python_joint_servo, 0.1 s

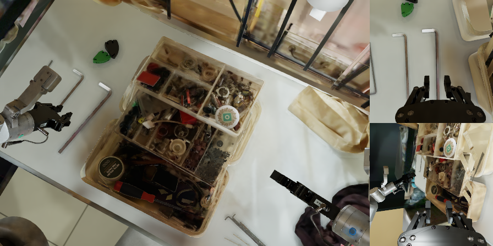R joints 42 53 -59 -103 128 47 -10, 379 -26 312, 9 87 -48, 21 -49 -85, 25. L joints 65 43 -40 -112 -46 34 -14, 238 491 149, 56 -1 -83, -1 -100 0, 24. Camera 157 48 1135, 24 17 -96, 60 -80 0
right.servo_j([0.727, 0.920, -1.026, -1.794, 2.228, 0.814, -0.177])
right.gripper.move(0.025)
left.servo_j([1.141, 0.742, -0.690, -1.960, -0.806, 0.590, -0.240])
left.gripper.move(0.024)

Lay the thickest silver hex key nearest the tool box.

finish()
